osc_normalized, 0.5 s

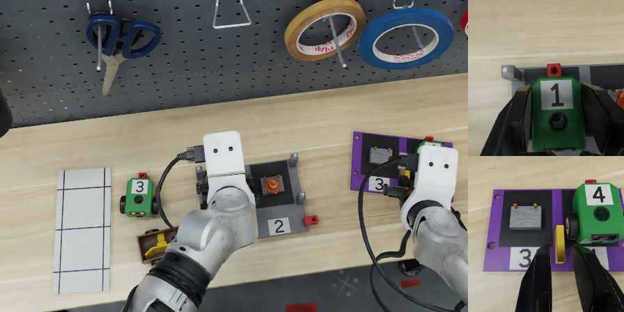R 315 -228 46, 68 -15 -71, -22 -98 0, 17. L 346 45 42, 58 1 -82, 3 -100 1, 40. Camera 107 55 787, 35 -3 -94, -10 -100 0

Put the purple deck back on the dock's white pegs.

[0.000, 0.000, 0.000, 0.000, 0.000, 0.000, 0.58, 0.000, -0.001, -0.033, 0.000, 0.000, 0.000, 0.30]
